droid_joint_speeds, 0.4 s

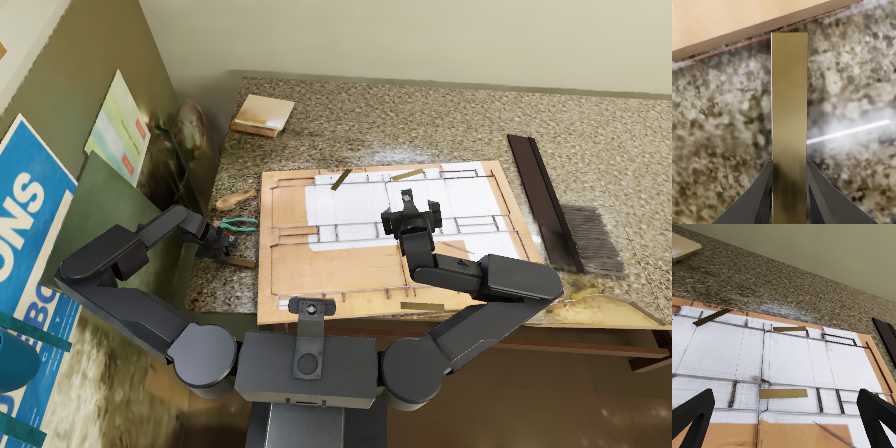R joints -90 55 83 -138 -36 -65 82, 423 -225 293, 93 -1 -38, 10 -95 28, 99. L joints 89 -63 -102 89 50 -68 -28, 381 314 30, -3 -35 -94, -99 14 -2, 22. Camera -184 -46 1088, 56 1 -83, 5 -100 2

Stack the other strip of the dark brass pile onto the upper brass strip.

[0.00, 0.00, 0.00, 0.00, 0.00, 0.00, 0.00, 0.01, -0.01, 0.00, 0.01, 0.00, 0.01, 0.00, -0.01, 0.88]
